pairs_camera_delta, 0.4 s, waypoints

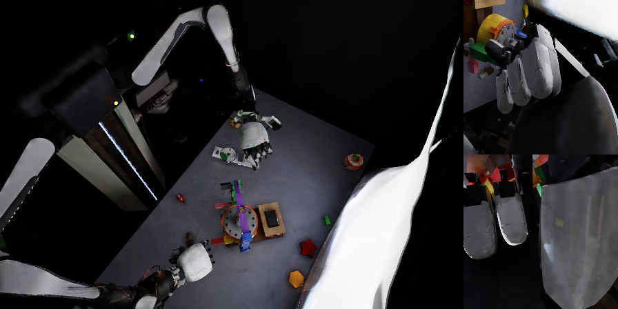R -137 311 855, -20 -7 98, -95 24 -18, 32, tips 9 99 78, 9 41 83, 20 74 15, 38 74 5, 55 71 -2. L 85 25 907, -7 80 60, 12 60 -79, 30, tips 22 -99 76, 22 -42 76, 18 -72 14, 37 -71 3, 52 -70 -7. Camera 951, 0 -49 -87

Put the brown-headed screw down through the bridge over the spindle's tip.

R: position x=-6 y=+3 z=+39 rotation rx=-0.7 ry=+3.0 rz=+0.1 grip=+7 thumb thumb_x=+0 thumb_y=+0 thumb_z=+0 index index_x=+0 index_y=+0 index_z=+0 | L: position x=+0 y=+0 z=+0 grip=+5 thumb thumb_x=+0 thumb_y=+0 thumb_z=+0 little little_x=+0 little_y=+0 little_z=+0
